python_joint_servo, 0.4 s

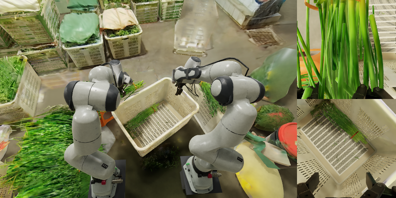R joints -29 24 32 -121 0 143 -82, 581 -241 114, 3 22 -97, 99 -13 0, 88. L joints -25 23 17 -119 -9 140 55, 582 217 97, -1 1 -100, -85 -53 0, 54. Camera -186 37 1144, 56 -3 -83, -6 -100 0
right.servo_j([-0.504, 0.410, 0.555, -2.119, 0.002, 2.498, -1.436])
right.gripper.move(0.088)
left.servo_j([-0.445, 0.409, 0.299, -2.079, -0.156, 2.451, 0.961])
left.gripper.move(0.054)

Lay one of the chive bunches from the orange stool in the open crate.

right.servo_j([-0.614, 0.335, 0.540, -2.198, 0.075, 2.535, -1.504])
left.servo_j([-0.534, 0.309, 0.275, -2.203, -0.125, 2.488, 0.834])
left.gripper.move(0.015)
